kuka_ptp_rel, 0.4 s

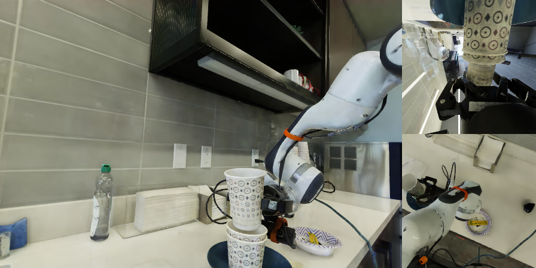R joints 0 27 -15 -119 80 67 -147, 493 165 191, -13 98 15, -99 -14 1, 73. Camera 232 527 295, 76 -65 8, -65 -75 6

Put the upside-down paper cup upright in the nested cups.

PTP_REL {A1 0.24, A2 1.11, A3 -0.17, A4 0.41, A5 0.01, A6 0.13, A7 -0.54}
GRIP(73.0)
